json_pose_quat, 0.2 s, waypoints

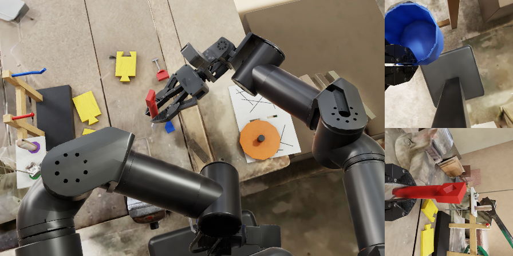R 465 53 81, -35 88 -32, 94 33 -12, 21. L 115 -27 -14, -13 0 -99, -95 30 13, 4. Camera 206 16 890, 24 -6 -97, -26 -97 0
{"right": {"position": [0.465, 0.053, 0.081], "rotation": [0.501, -0.496, -0.644, -0.296], "gripper": 0.021}, "left": {"position": [0.115, -0.027, -0.014], "rotation": [0.053, 0.590, -0.804, -0.041], "gripper": 0.004}}

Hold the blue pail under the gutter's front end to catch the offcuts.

{"right": {"rotation": [0.502, -0.496, -0.644, -0.294], "gripper": 0.000}, "left": {"position": [0.118, -0.027, -0.049], "rotation": [0.066, 0.596, -0.798, -0.049], "gripper": 0.000}}
